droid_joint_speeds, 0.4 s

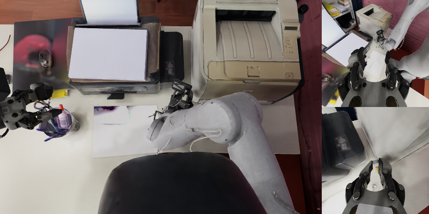R joints 16 -106 -62 -93 141 25 -78, 453 -115 114, 75 -44 -49, -47 -88 7, 16. L joints 103 -25 -134 -116 -27 -41 -67, 344 272 457, 38 -85 -36, -88 -46 16, 55. Camera 188 5 1017, 23 -1 -97, -4 -100 0

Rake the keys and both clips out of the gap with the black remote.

[0.03, 0.02, 0.00, -0.10, -0.02, -0.09, -0.01, 1.00, 0.00, 0.00, 0.00, 0.00, 0.00, 0.00, 0.00, 0.54]
